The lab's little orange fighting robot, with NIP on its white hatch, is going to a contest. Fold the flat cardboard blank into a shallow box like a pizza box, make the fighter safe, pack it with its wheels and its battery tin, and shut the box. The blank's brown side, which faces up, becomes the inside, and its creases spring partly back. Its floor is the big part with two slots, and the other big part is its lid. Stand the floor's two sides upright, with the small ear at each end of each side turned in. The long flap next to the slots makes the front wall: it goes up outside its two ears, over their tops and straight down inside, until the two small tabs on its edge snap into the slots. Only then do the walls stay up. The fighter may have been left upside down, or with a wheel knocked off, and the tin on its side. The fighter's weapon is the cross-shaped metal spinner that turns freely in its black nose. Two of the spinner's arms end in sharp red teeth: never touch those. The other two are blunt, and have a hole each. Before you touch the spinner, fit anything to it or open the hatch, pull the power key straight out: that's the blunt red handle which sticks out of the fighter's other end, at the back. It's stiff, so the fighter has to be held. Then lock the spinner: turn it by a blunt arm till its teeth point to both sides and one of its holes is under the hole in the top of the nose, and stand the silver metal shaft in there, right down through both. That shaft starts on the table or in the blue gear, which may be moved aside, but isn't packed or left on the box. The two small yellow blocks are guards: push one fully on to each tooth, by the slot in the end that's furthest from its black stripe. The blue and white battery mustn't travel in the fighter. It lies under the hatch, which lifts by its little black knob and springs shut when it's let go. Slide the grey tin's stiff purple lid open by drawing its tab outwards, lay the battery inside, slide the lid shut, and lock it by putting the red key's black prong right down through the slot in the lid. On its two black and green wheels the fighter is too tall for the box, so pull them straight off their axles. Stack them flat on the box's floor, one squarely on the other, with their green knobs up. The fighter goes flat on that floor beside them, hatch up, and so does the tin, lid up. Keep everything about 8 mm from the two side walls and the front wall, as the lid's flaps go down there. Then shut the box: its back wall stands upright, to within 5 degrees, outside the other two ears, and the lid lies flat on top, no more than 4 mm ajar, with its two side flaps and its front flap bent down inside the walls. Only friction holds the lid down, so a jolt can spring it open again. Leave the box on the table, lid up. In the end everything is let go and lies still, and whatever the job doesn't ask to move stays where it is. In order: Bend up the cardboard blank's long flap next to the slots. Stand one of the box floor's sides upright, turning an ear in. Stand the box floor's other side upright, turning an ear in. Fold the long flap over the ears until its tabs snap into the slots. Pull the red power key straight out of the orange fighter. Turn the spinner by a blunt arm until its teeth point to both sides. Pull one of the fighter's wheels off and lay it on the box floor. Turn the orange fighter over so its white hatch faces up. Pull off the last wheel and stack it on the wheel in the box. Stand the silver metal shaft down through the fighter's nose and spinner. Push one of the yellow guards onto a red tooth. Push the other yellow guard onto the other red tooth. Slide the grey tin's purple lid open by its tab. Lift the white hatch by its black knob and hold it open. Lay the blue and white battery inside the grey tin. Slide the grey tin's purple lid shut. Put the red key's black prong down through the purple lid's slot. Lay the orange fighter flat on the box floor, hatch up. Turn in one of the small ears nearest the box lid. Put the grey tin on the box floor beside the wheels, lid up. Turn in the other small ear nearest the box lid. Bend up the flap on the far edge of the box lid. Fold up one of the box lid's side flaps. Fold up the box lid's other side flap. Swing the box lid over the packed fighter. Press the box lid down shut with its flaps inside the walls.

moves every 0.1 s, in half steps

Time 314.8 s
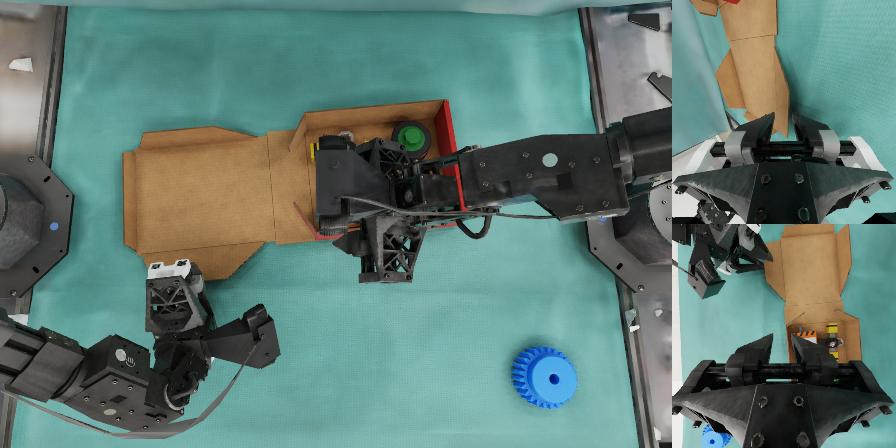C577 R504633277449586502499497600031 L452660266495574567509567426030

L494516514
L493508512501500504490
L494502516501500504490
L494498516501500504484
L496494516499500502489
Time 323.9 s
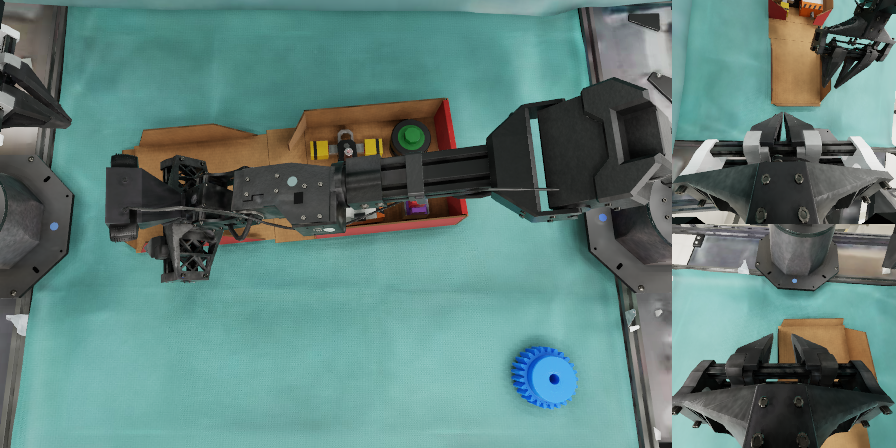C577 R442648278428570497492497600026 L416632312558581493510484402000

R506540490498498494478
R506538492500500494488
R507538494500500494500
R506538492500498494500
R506530490
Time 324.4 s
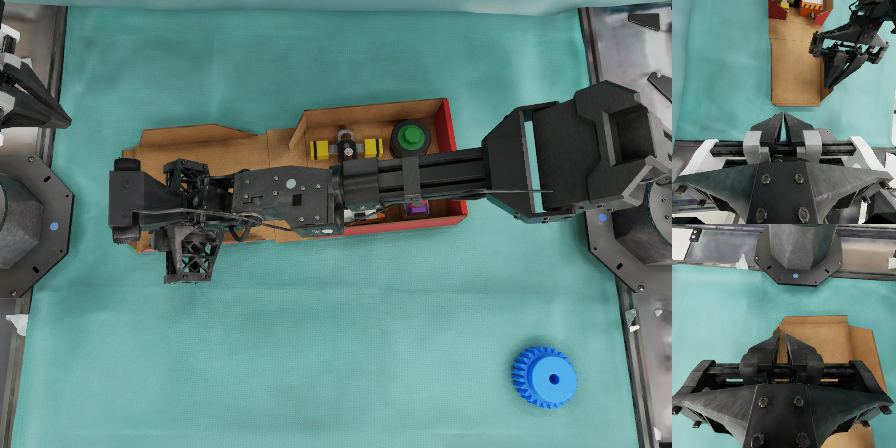C577 R443652277429571496492498600008 L416632312558581493510484402000

R504518493
R502508493
R501504496
R501504498
hold
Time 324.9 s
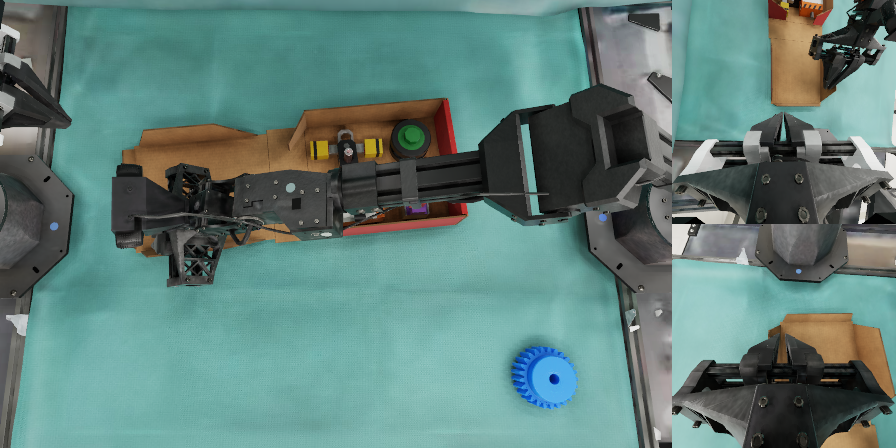C577 R443653277430571496492498600008 L416632312558581493510484402000

hold
R500498500500500500495
R500498500500500500495
hold
hold
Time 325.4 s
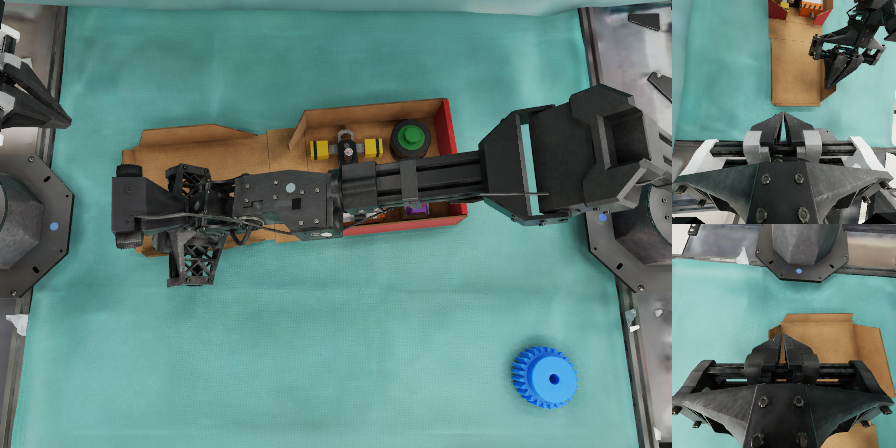C577 R443653277430571496491498600000 L416632312558581493510484402000

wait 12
R503488503
R506476507
R513462503
R518448499499498502500
R515450500499498504536
R506462500499498504536
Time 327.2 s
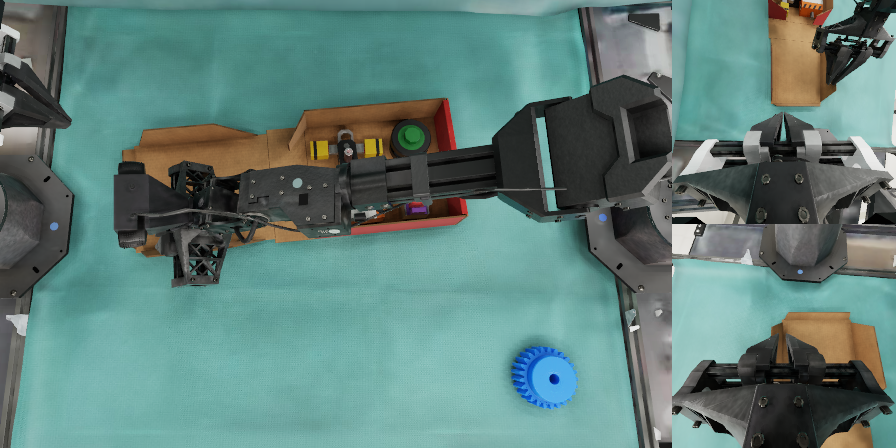C577 R445650276431572495490498599011 L416632312558581493510484402000

R503476503501500502525
R501480504501500502506
R501478504
R501478504
R501482504
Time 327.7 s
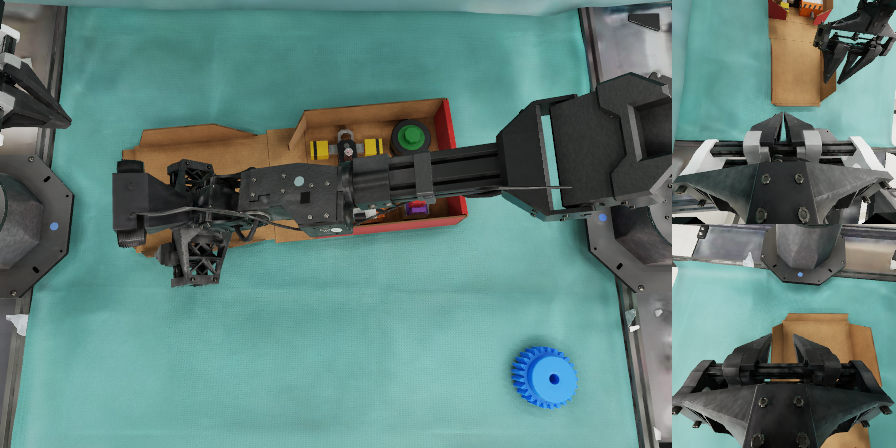C577 R446648276430572495490498599035 L416632312558581493510484402000

R501490504
R501496504
hold
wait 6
R497508490
R496514480500504500500
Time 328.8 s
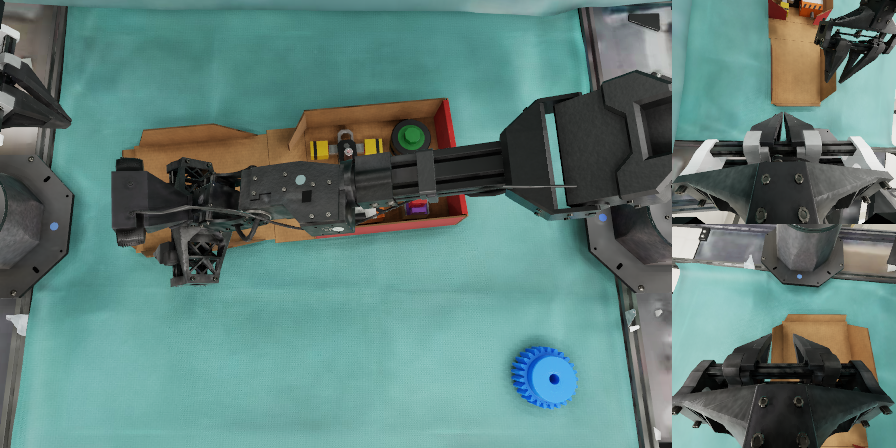C577 R446647276430571495491498600035 L416632312558581493510484402000

R496514480
R493522477
R493530481
R492536486
R494534487
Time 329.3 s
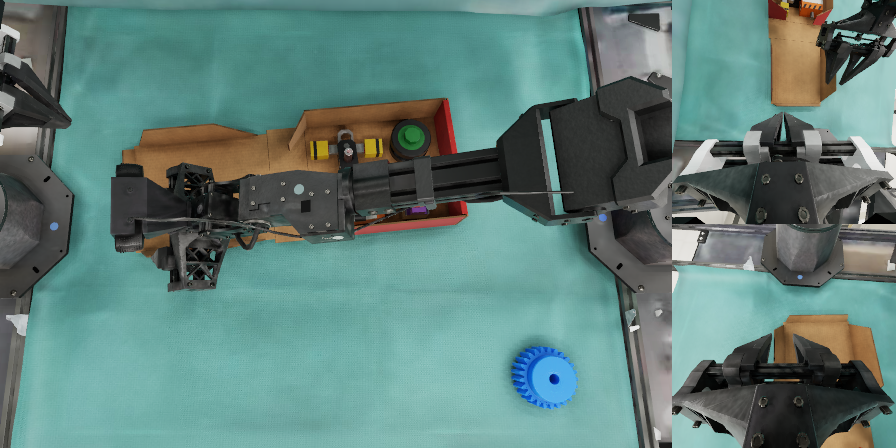C577 R445648275430571496492497600035 L416632312558581493510484402000

R494534487
R494534487
R493540490
R492538486
R495532489
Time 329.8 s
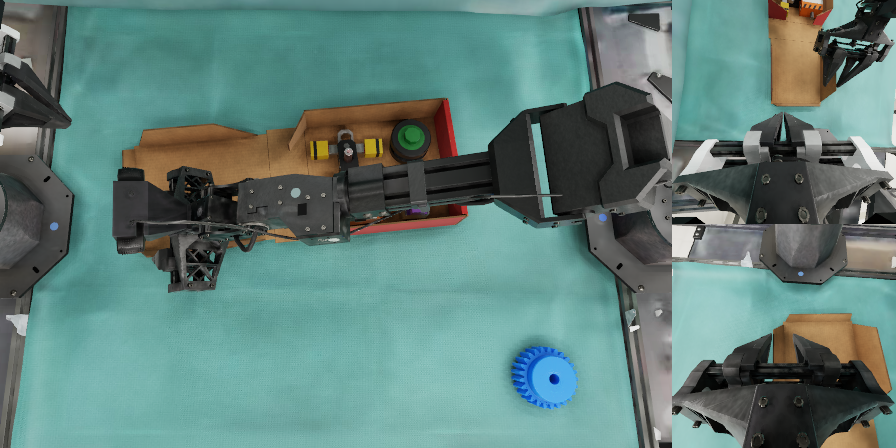C577 R444651275430571496492497600035 L416632312558581493510484402000

R497526488
R498524486
R498524486
R499524488
R498524486
R499516488
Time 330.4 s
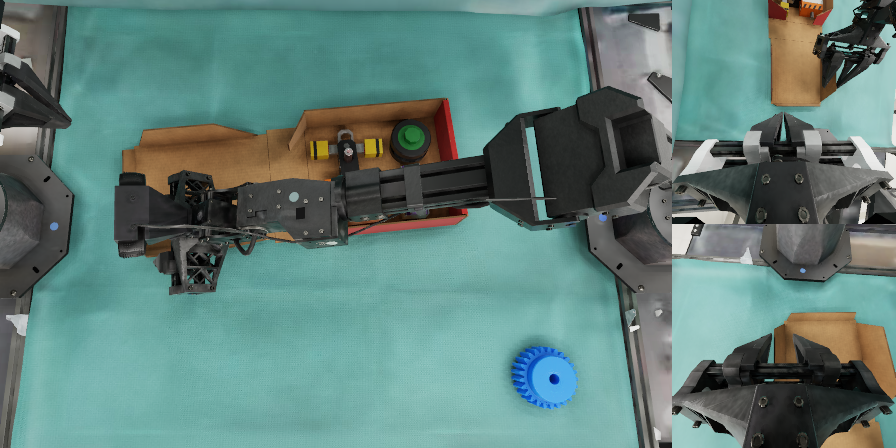C577 R444653274430571496492497600035 L416632312558581493510484402000

R498510492
R499504498
hold
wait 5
R500502506500500500492
R499502511500500500492
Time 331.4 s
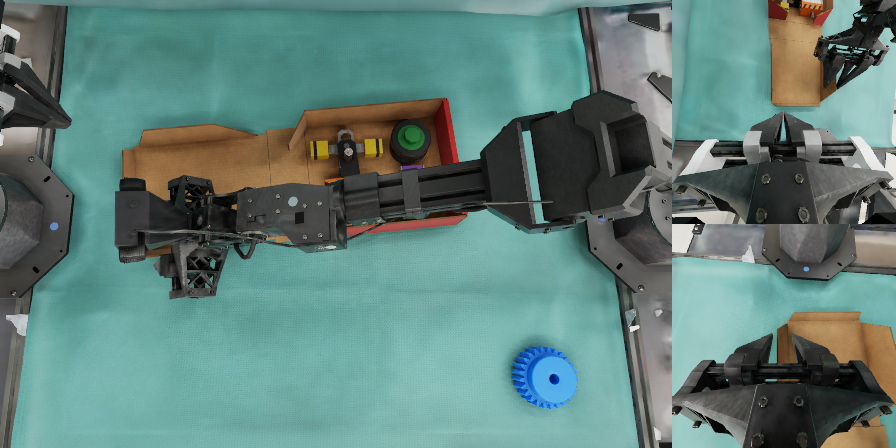C577 R444654273430571495491498600031 L416632312558581493510484402000

R497500513500500500485
R497500519500500500489
R498498523500500500485
R498500523500500500490
R498500523500502500495
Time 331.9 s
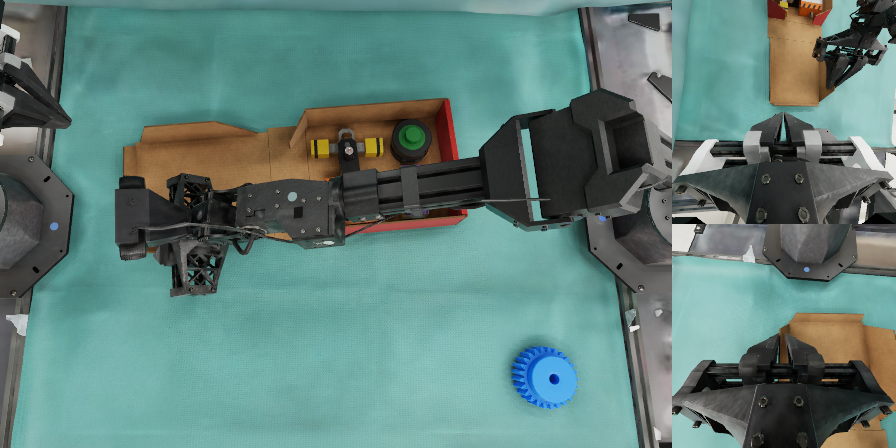C577 R444654274430571494490498599009 L416632312558581493510484402000

R498500523
R500498521
R499498519
R499498519
R500500515
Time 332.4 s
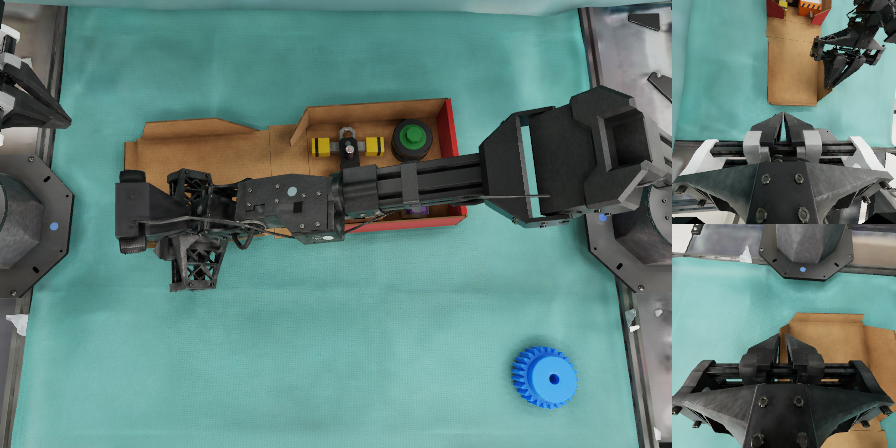C577 R443654275430571495491498600009 L416632312558581493510484402000

R499498511
hold
hold
R502498499500500500495
R501500498500500500495
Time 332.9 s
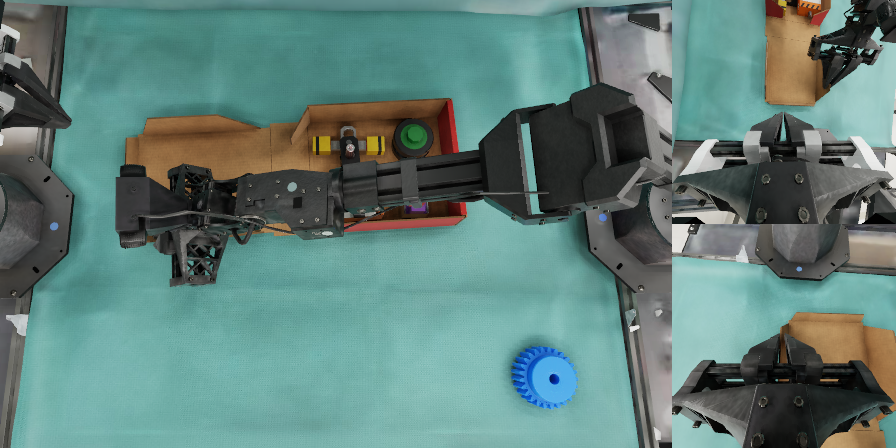C577 R443654277430571495491498600006 L416632312558581493510484402000

R501500498500500500495
R503500495499500498495
R503500487
R502502485
R502502485
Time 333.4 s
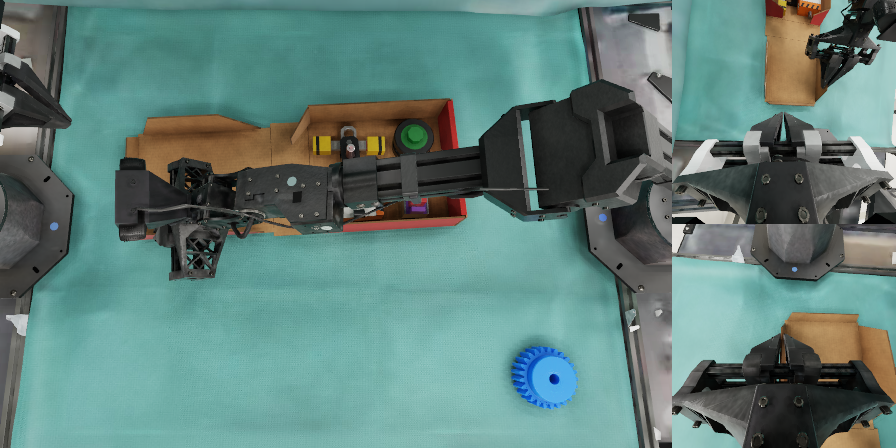C577 R443654279430571496492497600003 L416632312558581493510484402000

R502502485500498500508
R502502485
R501502487
R501502487
R501500487
R503502487
R501502487
R501502489
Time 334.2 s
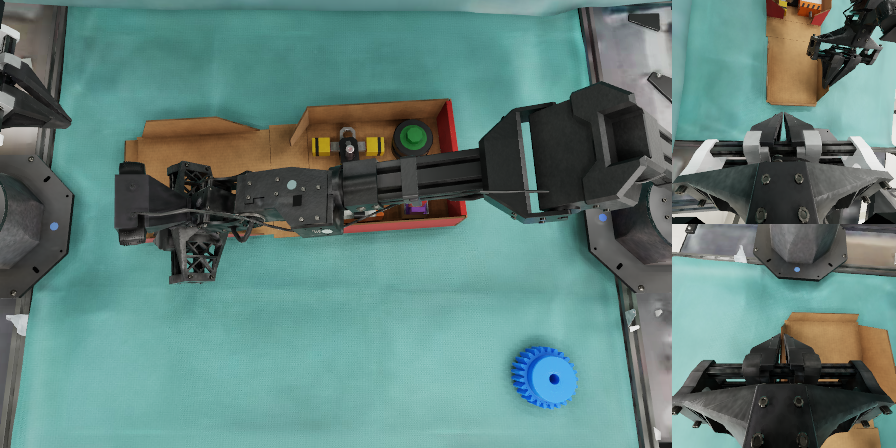C577 R443654278430571496491497600003 L416632312558581493510484402000

R501502496
R500502506
R500502508
R500502508
R500502508
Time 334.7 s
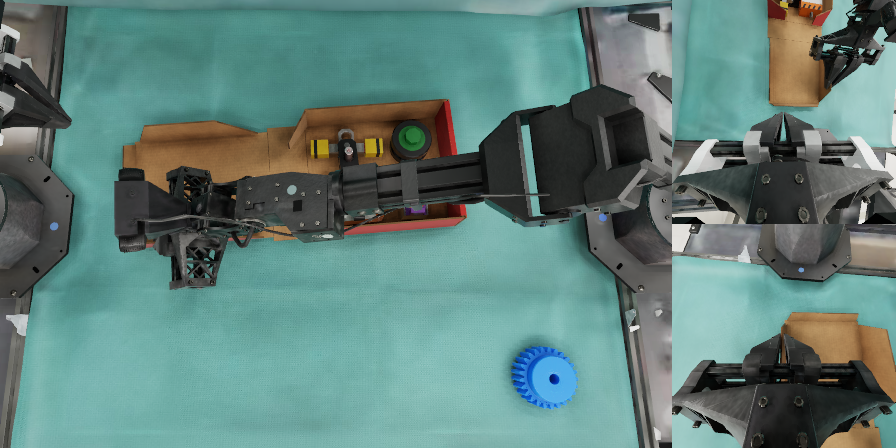C577 R443654276430571495490497599003 L416632312558581493510484402000

R500500508
R500502508
R500500508
R500502508
R500500506
R502502506
hold
R514464504500504500500
R526424505500506500500
R540390508
R547370505
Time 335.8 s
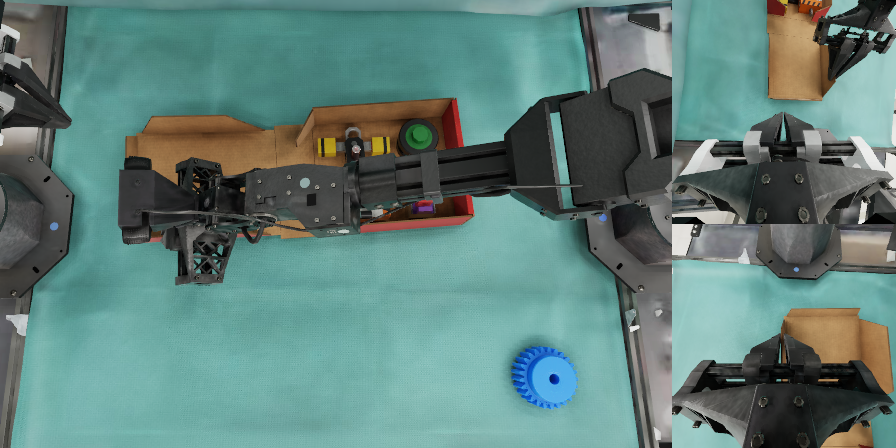C577 R449646277431573497493498600003 L416632312558581493510484402000

R557370505
R564380507
R576392510
R584402510
R582420512
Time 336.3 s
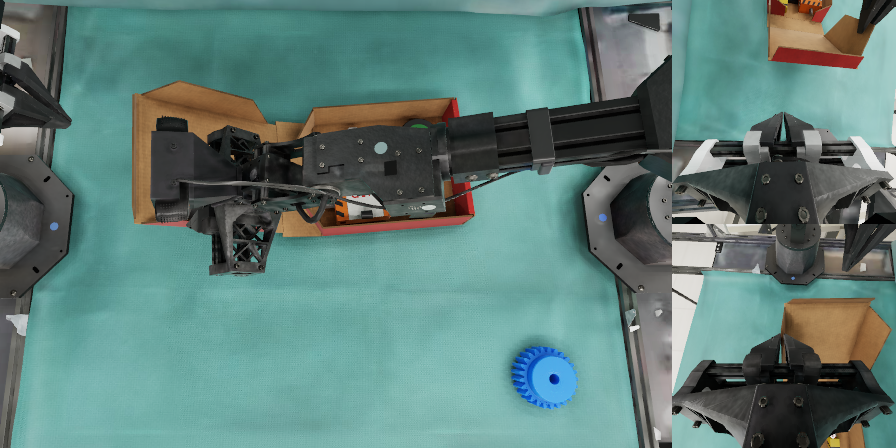C577 R462627278431572497493498600003 L416632312558581493510484402000

R579436515
R568450514
R569460516
R573466517
R567470516
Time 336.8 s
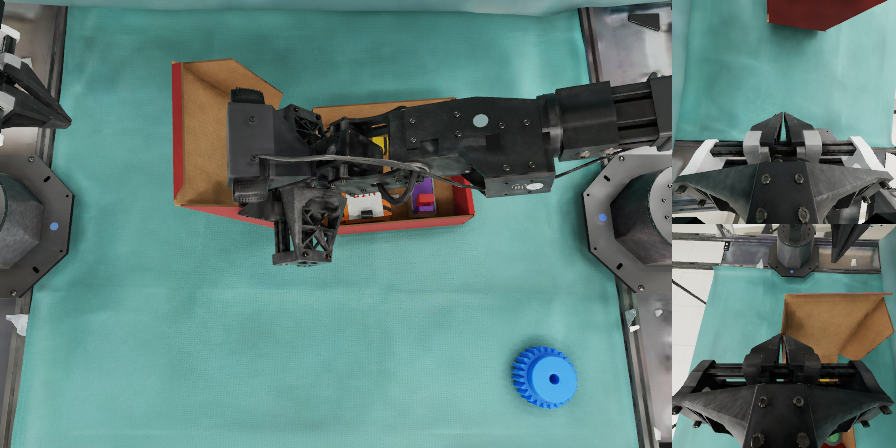C577 R481617279430572497493498600003 L416632312558581493510484402000

R569480518
R575488516
R571490515
R571500517
R577508516
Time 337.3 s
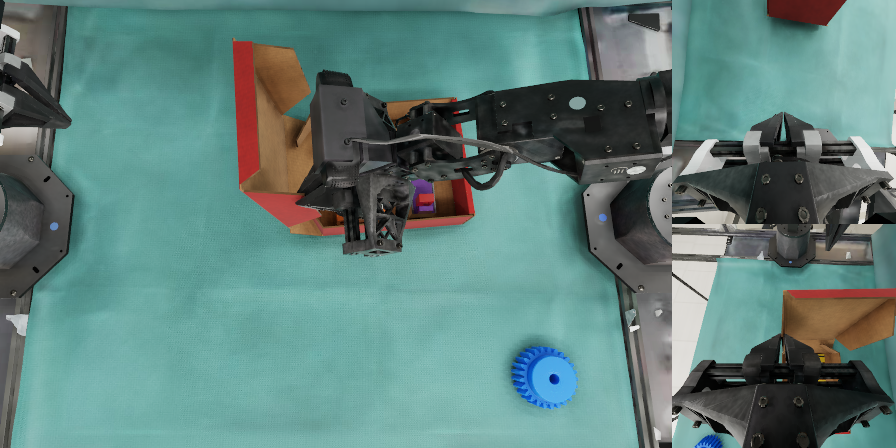C577 R495615281430571497493498600003 L416632312558581493510484402000

R570512513
R568520514
R568528512
R563528511501500502500
R540520508
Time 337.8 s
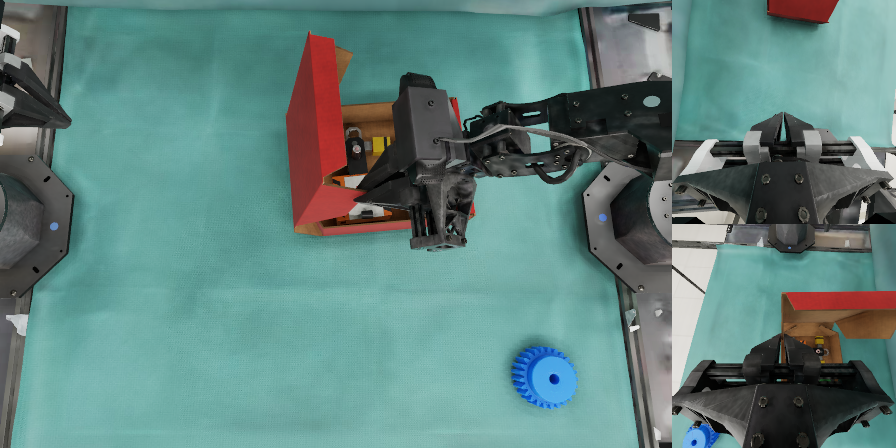C577 R512619283429570497493498600003 L416632312558581493510484402000

R529522506
R527526507501500502500
R527526507501500504500
R523524506
R518522505499502502500
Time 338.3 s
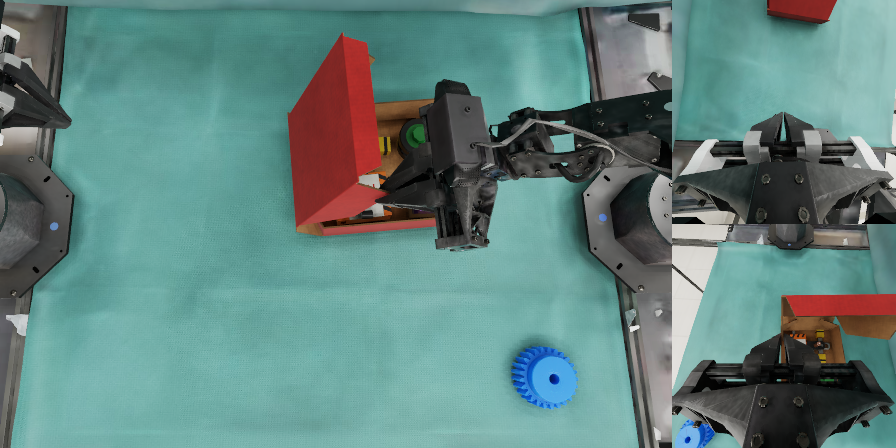C577 R517622284427568497493498600003 L416632312558581493510484402000

R516520504
R514520504
R514518504500500500500
R511518503
R507516504
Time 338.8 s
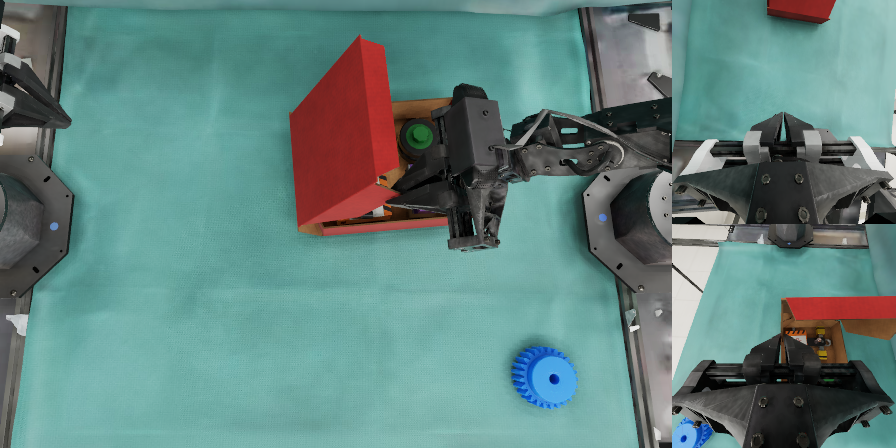C577 R521624284425566497494498600003 L416632312558581493510484402000

R505516503
R503514503
R503512503
R501512504
R501512502
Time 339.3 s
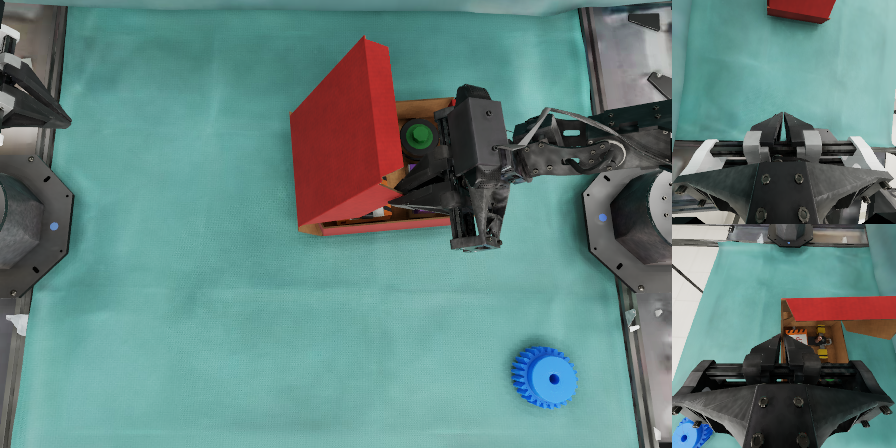C577 R521624284425566496494499600003 L416632312558581493510484402000

R499510502
R499510502
R499510502
R499510502
R499506502
R499504502
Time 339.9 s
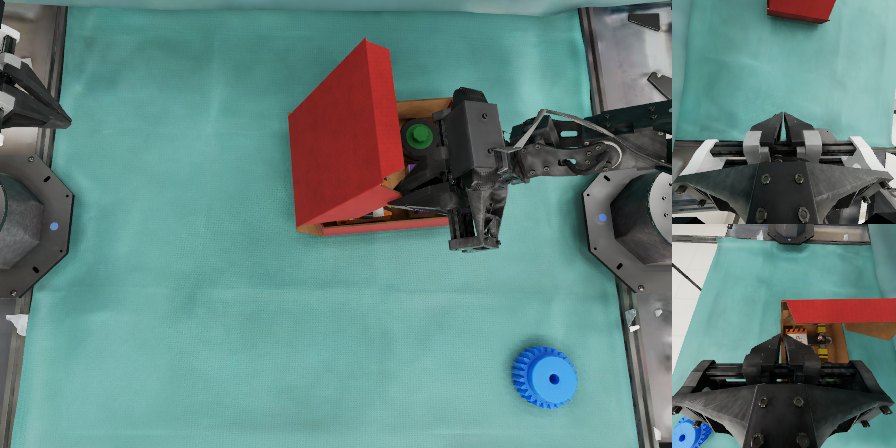C577 R521625284426567497494498600003 L416632312558581493510484402000

hold
hold
hold
hold
R497498505
R498498509
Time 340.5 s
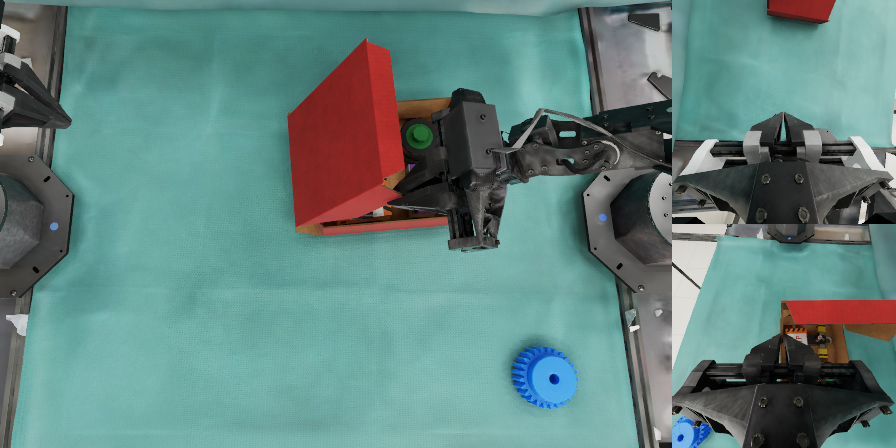C577 R521626285426567497493498600003 L416632312558581493510484402000

R497498511
R497498511
R495498512
R494498510
R494494508
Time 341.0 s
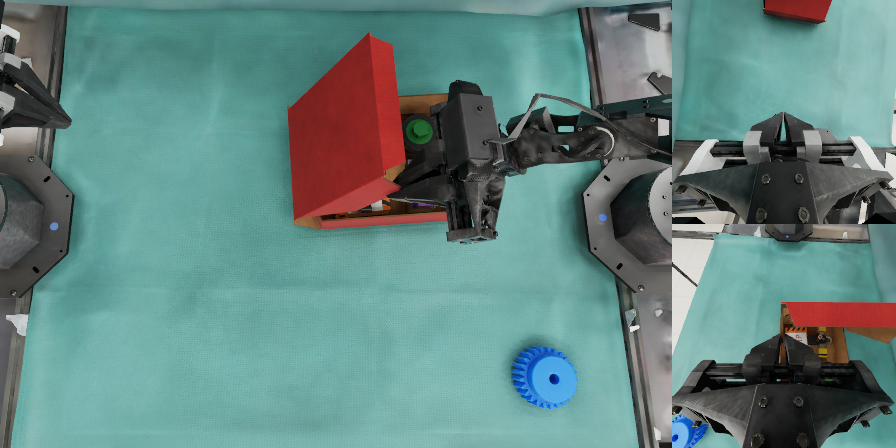C577 R521627287426568497493497600003 L416632312558581493510484402000

R495494504
R496494501
R496494501
R496494501
R496494499
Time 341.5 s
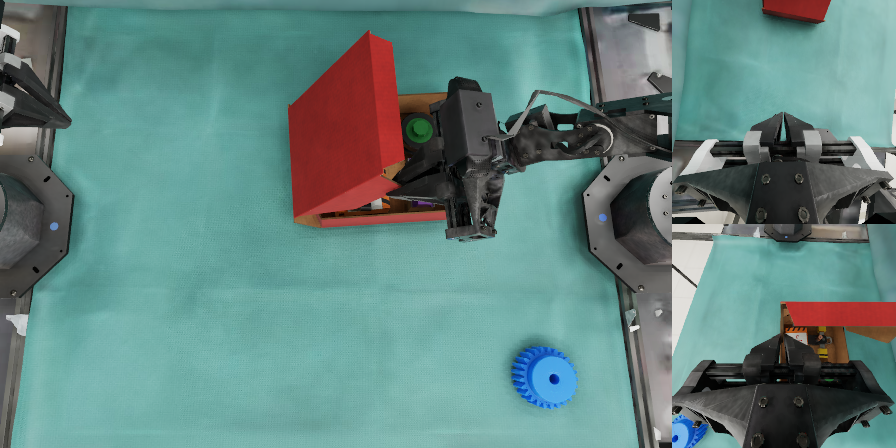C577 R521626288426567497494498600003 L416632312558581493510484402000

R498496499
hold
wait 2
R499500498501500502490
hold
hold
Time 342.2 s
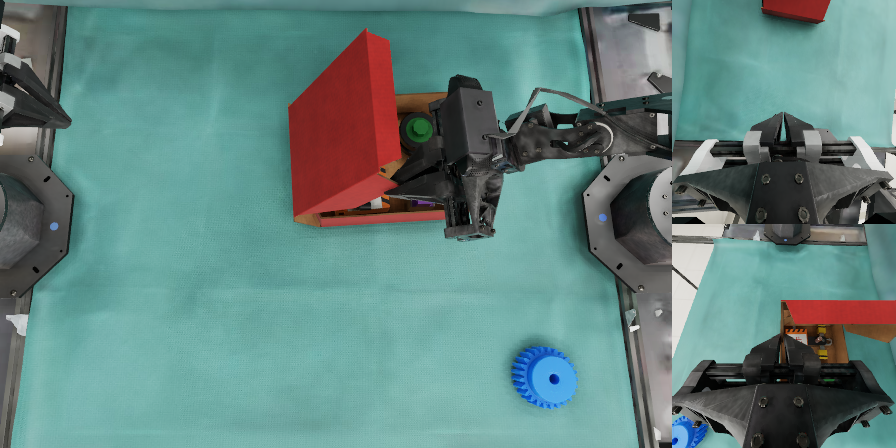C577 R520626288426567497494498600003 L416632312558581493510484402000

hold
hold
hold
hold
R502502501506490498498
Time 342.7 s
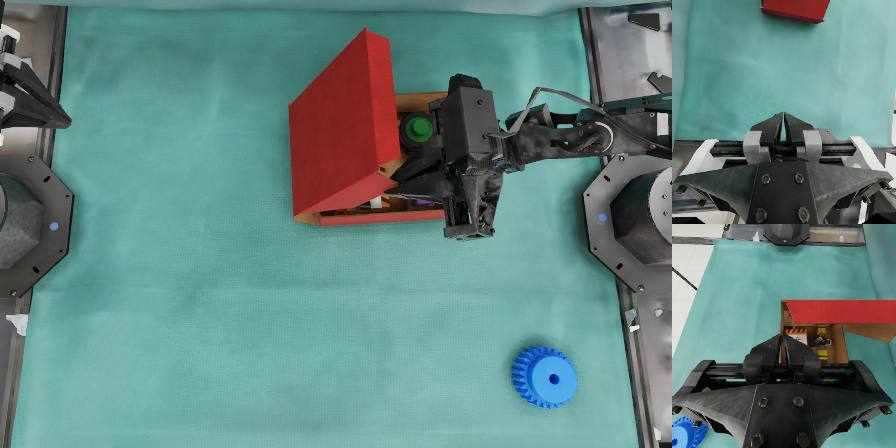C577 R520626288425566497494497600003 L416632312558581493510484402000

R502502506510482499498
R501502510512478499498
R498500509511478501498
R498498507511478501498
R496498507510476499498
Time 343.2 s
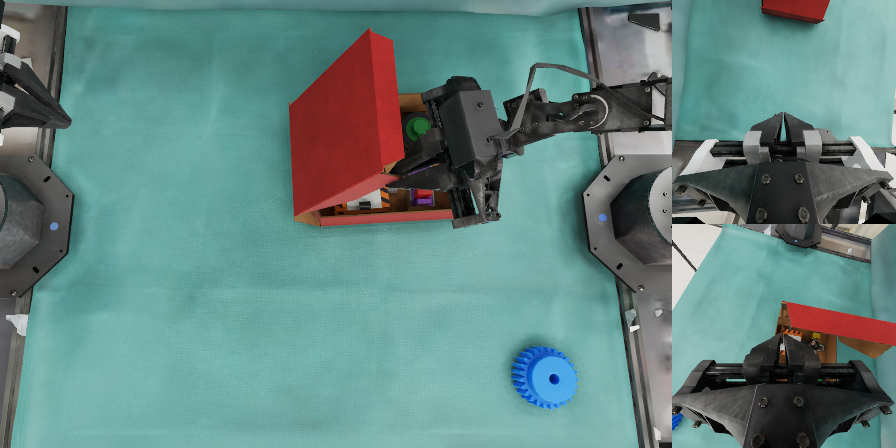C577 R521626290426567493478487597003 L416632312558581493510484402000

R496498507510476499498
R494498508511476501498
R495498505506484500498
R498498499502492499498
R500500494494506500498
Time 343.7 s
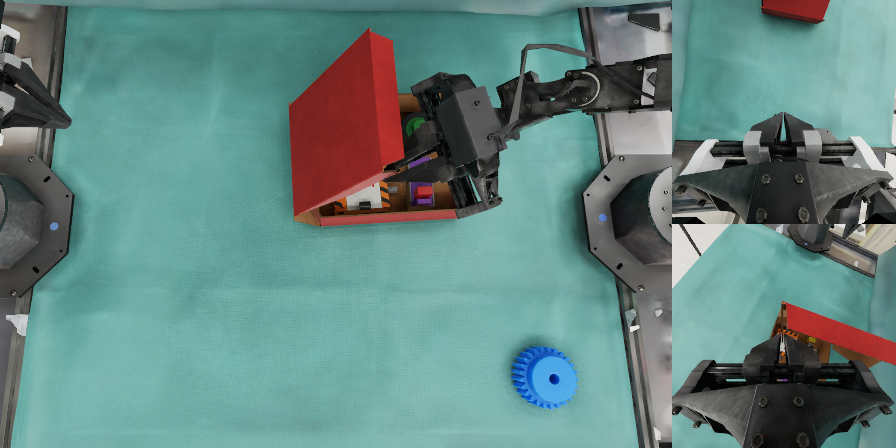C577 R521626292427567488468481593003 L416632312558581493510484402000

R501500489489516499498
R502500485483524499498
R507502481483526499498
R506500486489516499498
R506500490496506499498
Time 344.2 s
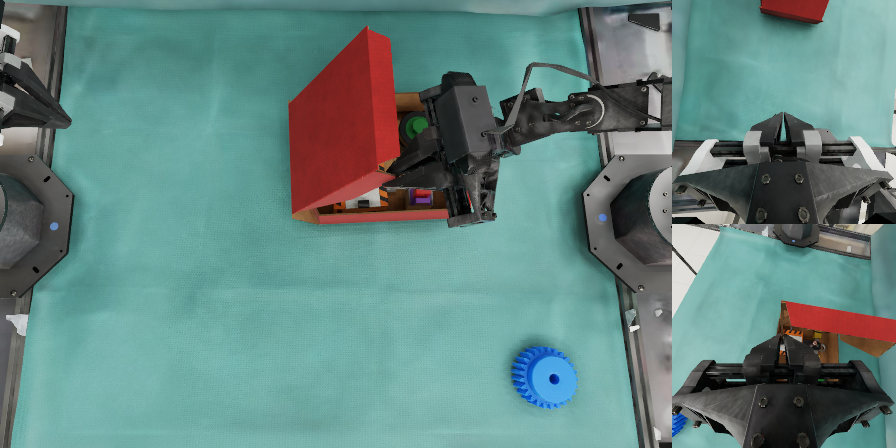C577 R520626290426567493482490598003 L416632312558581493510484402000

R505500495
R505500495
R505500495
R507500494
R505500495
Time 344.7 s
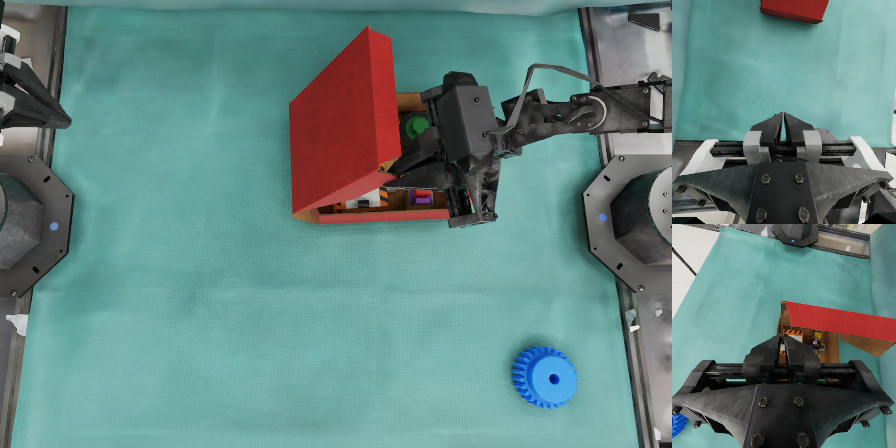C577 R520626290426567494483490598003 L416632312558581493510484402000

R503502495
R503502495
R501502496
R501502496
R501502496
R501502496
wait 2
R499500498500498500526
R499500498500500500526
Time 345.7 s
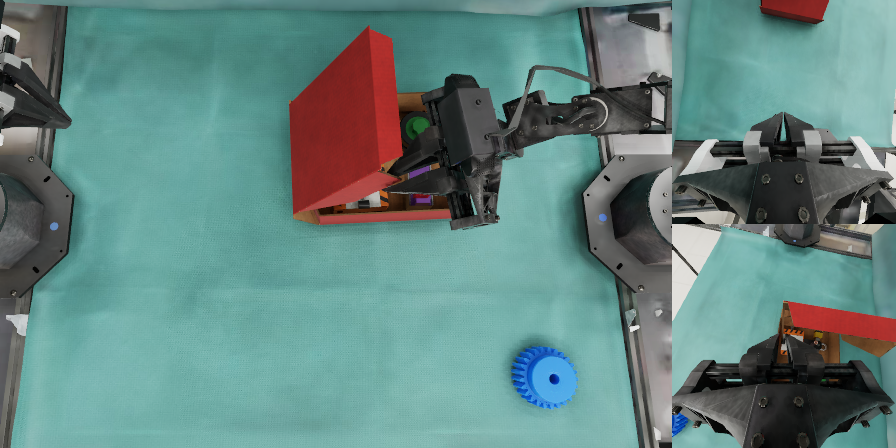C577 R521626289426567493482490598017 L416632312558581493510484402000

R500500500500500500519
R500500508
R498498509
R498498509
R500500506
R500500506
R499498504
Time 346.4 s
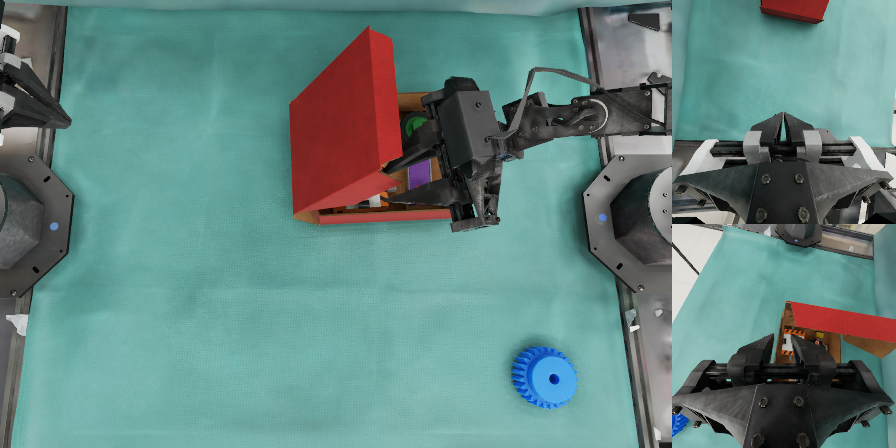C577 R521626289426567492481490598028 L416632312558581493510484402000

R523482506 L537508498
R547464505 L572516496
R569474518500502494496 L600524493
R583496530501504487500 L604526491500506500500
R598534551501510475488 L602526494
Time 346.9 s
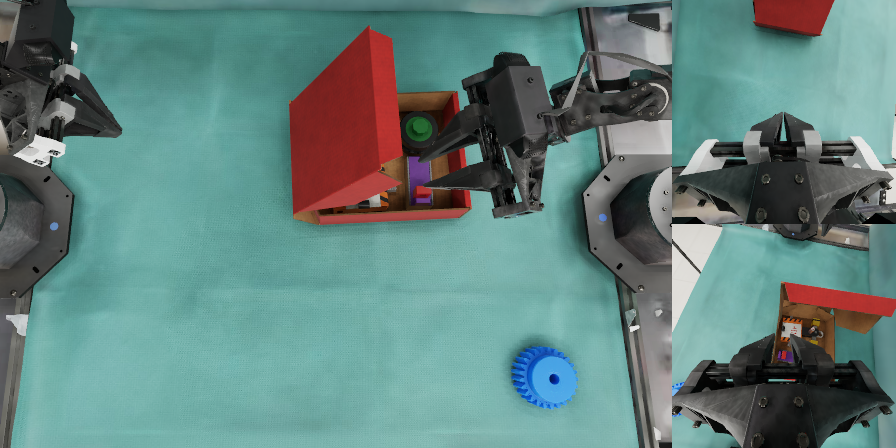C577 R533622293429570494484492598023 L432637310557581490509482402000

R605558564499512467490 L604522500
R609572571500514463488 L605518504
R609576571497516461493 L607516505505502496500
R601574563498514465488 L609514504505502496500
R591572557497512468492 L611512504505502496500
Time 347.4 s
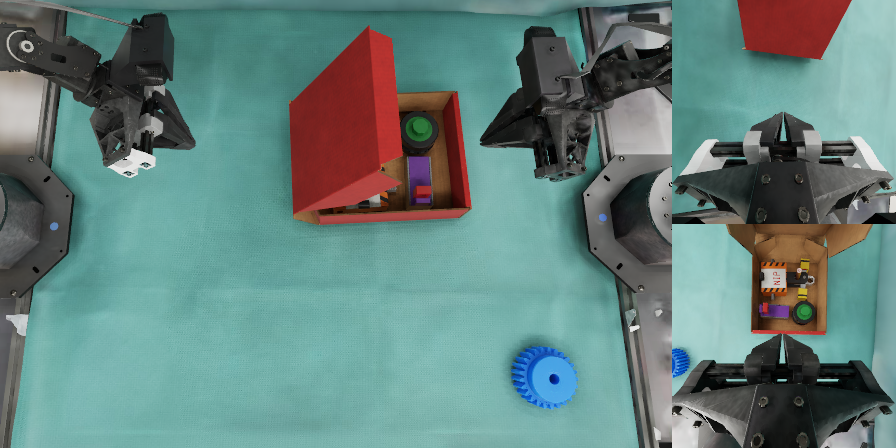C577 R555636308448586501494495600000 L454643309556582489507482402000

R555564532498506478500 L611512502505502496500
R522558512497502488500 L611512502505502496500
R499554498498498494500 L576502503505500495500
R491552496 L541490505505500495500
R494536493 L517484508505500495500
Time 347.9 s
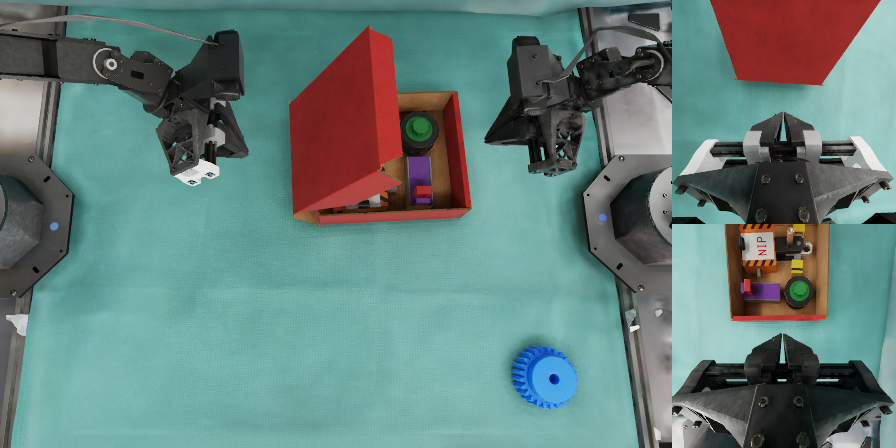C577 R558647313454589502497496600000 L469648308556582489507482402000

R497520490 L511482509505500495500
R500510492 L508482508505500495500
R502510491 L508482508505500495500
R501508489 L506486507
R502508491 L505488503
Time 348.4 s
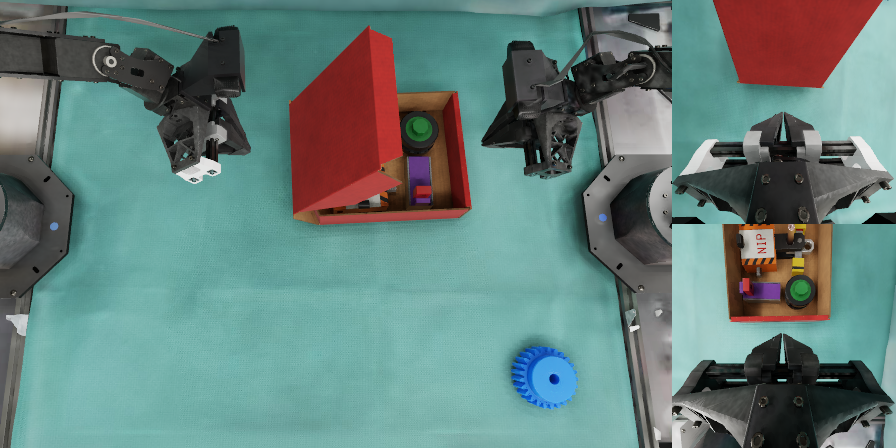C577 R558648312455589502497496600000 L470646309557582490506483402000

R502506493 L502492501
R501504496 L502496501
hold
hold
hold
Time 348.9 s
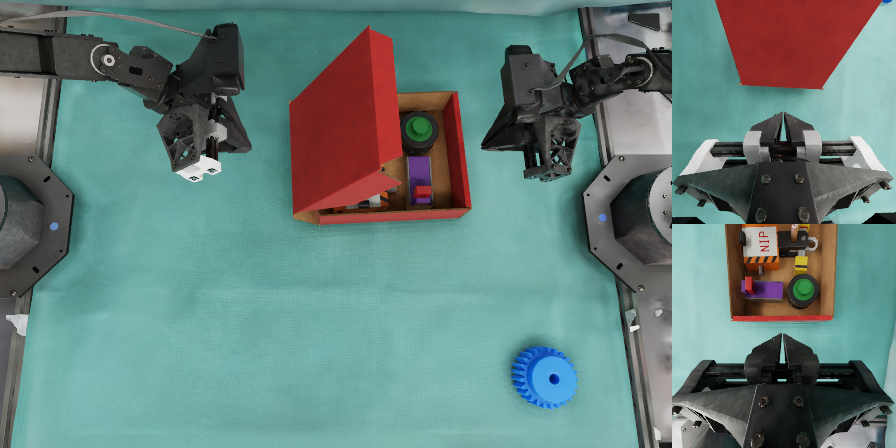C577 R558649311455589501496497600000 L470646309557581490506484402000

hold
R489514499 L516516498
R479528498 L535532498
R476526496 L548544495
R479518498 L552548494498502501500
R481510499 L548546495
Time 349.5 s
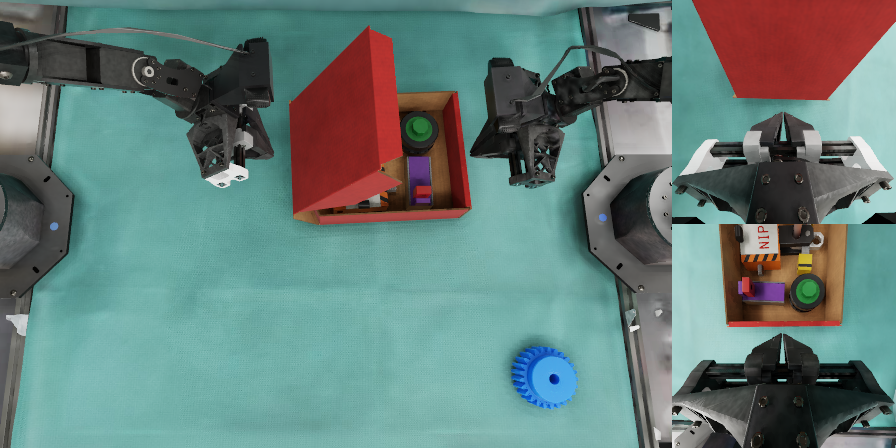C577 R555653311456590501496497600000 L478651309558581490506484401000

R478504502 L545540496
R481498505 L536524496
R485492506 L528510496
R490490507 L520500496
R490492507 L518496497
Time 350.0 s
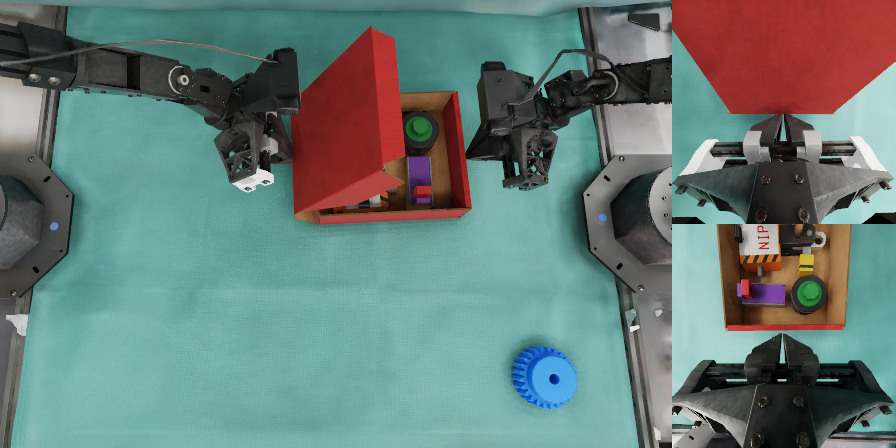C577 R554655310457590500496498600000 L485656309558581490506484402000

R490492507 L520494496
R491492505 L522494496
R493494504 L520494496
R497496503 L522494496
R496496501 L515498496
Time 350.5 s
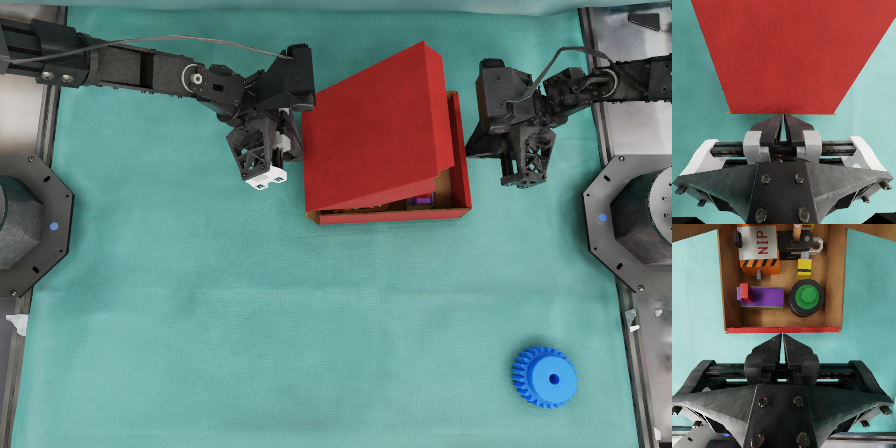C577 R553654311456590501496497600000 L489655310558581490506484402000

L509500495
L505500495
L503500495
L496500493
L490502493
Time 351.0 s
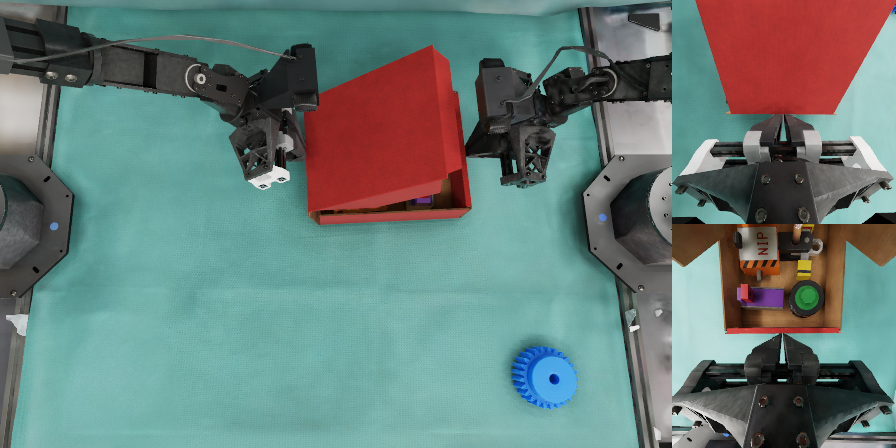C577 R553654311456590501496497600000 L490655310558581490506484401000

L484502494
L477502494
L476500496
L479500498
L484500501
